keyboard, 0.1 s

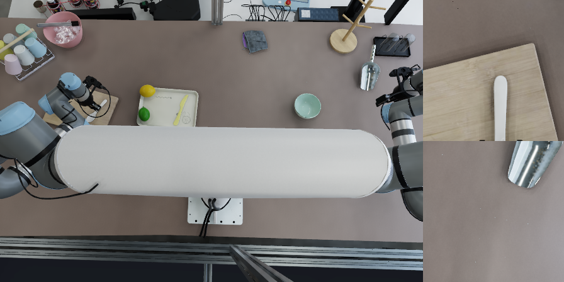R 811 1368 566, -6 100 2, 98 6 19, 87. L -598 1499 594, 0 100 0, 85 0 -53, 36. Camera 1561, 0 96 27, 100 0 0

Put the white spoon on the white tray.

R> x1 L> f6 x1
